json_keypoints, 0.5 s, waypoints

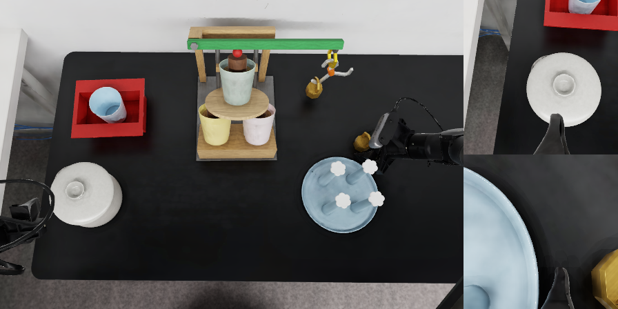R 416 -341 19, 28 51 -82, 86 -51 -2, 56. L 228 314 327, 55 4 -83, 8 -100 0, 57. Camera 149 -6 859, 28 -1 -96, -2 -100 0
{"right": {"points": [382.4, -402.0, 116.5, 382.9, -321.9, 19.5, 448.3, -360.6, 17.6]}, "left": {"points": [162.2, 308.7, 427.7, 231.1, 275.4, 327.5, 225.0, 352.4, 327.4]}}

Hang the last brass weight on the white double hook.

{"right": {"points": [387.4, -402.0, 116.5, 388.2, -323.4, 18.0, 454.7, -361.7, 17.9]}, "left": {"points": [162.3, 308.1, 427.3, 231.1, 274.1, 327.1, 224.8, 352.0, 326.8]}}
